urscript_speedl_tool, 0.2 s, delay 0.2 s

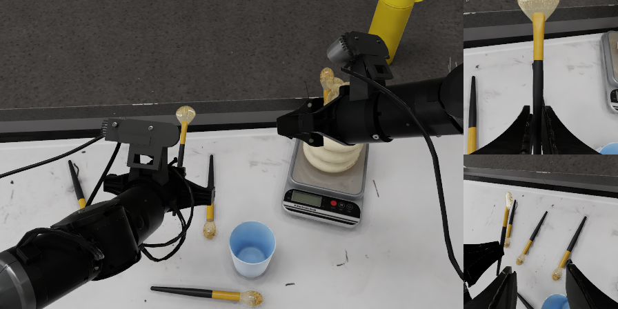R 83 433 363, -68 61 41, 73 49 48, 38. L -82 525 346, 20 65 73, 98 -8 -19, 6. Camera 717, 0 81 59, 100 0 0

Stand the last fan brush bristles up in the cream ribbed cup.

speedl(in_tool([0.014, -0.046, 0.041, 0.09, -0.17, 0.23]), a=5) # right
rq_move(158) # right
speedl(in_tool([0.007, 0.042, -0.042, -0.15, 0.11, 0.15]), a=5) # left
rq_move(255) # left
